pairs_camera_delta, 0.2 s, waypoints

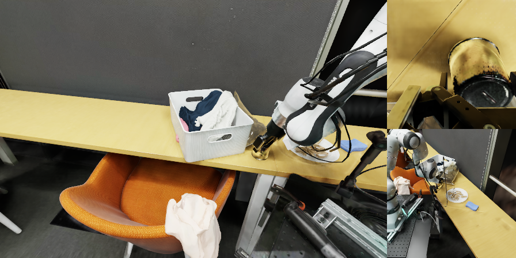R 293 80 808, -19 64 74, -86 26 -44, 74. Camera 548, 3 -83 -55

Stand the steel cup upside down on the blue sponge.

position x=+0 y=-1 z=-2 rotation rx=+0.0 ry=+0.1 rz=+0.0 grip=-41
